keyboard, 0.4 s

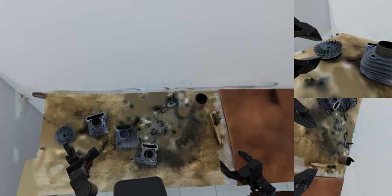R 404 1090 225, -34 57 75, 90 -1 43, 103. L -457 1232 310, -51 51 69, 32 86 -40, 46. Camera 1327, 0 89 45, 100 0 0

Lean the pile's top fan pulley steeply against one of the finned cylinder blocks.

L> a4 f7 w5 j1
